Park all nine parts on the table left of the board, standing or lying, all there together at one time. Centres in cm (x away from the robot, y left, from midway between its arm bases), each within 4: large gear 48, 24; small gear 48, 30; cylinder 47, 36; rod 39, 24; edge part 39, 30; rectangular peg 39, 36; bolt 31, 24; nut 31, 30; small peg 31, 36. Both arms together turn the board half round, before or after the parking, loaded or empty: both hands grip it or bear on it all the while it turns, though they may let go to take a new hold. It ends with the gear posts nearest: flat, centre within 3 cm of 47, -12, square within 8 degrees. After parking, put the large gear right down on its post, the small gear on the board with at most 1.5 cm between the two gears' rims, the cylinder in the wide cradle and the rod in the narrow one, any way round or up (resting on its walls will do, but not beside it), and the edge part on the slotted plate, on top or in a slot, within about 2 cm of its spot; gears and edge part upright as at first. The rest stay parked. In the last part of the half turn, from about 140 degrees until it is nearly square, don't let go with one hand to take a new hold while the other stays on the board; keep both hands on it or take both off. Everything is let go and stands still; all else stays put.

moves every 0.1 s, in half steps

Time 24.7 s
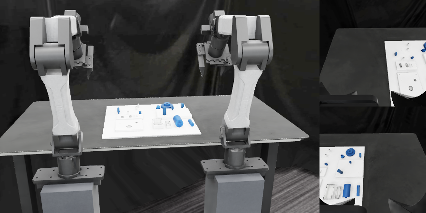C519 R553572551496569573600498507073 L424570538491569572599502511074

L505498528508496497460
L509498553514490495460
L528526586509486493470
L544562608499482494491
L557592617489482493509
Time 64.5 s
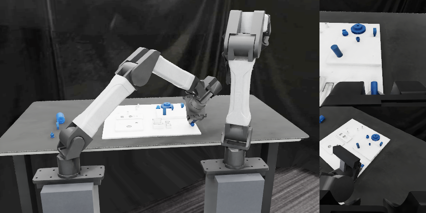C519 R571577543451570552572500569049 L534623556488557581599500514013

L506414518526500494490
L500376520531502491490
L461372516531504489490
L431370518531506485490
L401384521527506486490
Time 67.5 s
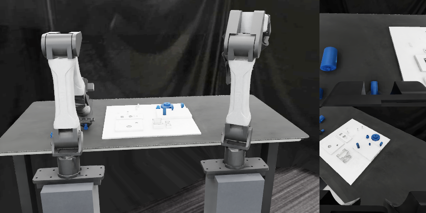C519 R571577543451570552572500569049 L425624552492557582599499510013

L497496510
L497496508
L497496508
L499496506
L498496504
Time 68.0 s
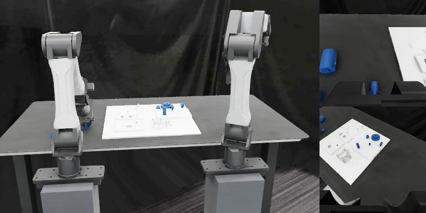C519 R571577543451570552572500569049 L425624553493557582600499509013

L498496502
L500496502
hold
hold
hold
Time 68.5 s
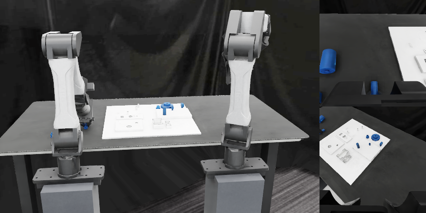C519 R571577543451570552572500569049 L425624553493557582600500509013

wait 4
L500498500498500500520
L500498500498500500520
L500498500500500500518
L498498500
L496498500
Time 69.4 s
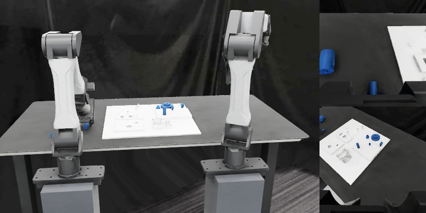C519 R571577543451570552572500569049 L426624553494558581600499508031

L498496500
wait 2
L498484500504498502500
L498470500508498501500
R499502516501514494510 L498458498512498501500
R499502534503528488510 L498452498514498503500
R465512537499538484506 L501454492510500501500
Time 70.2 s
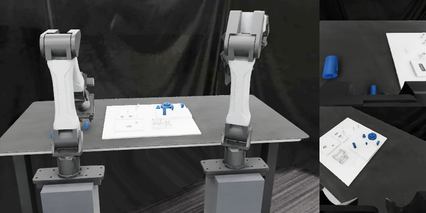C519 R570578546456572554576498565059 L426618554494553584600500508031

R428518531496544482500 L505462486
R401524519491548487500 L524462504502510500500
R395528514487554491500 L545458530504518500500
R398538501477558492500 L573466572504530500500
R398548485469558491500 L596468604506542501500
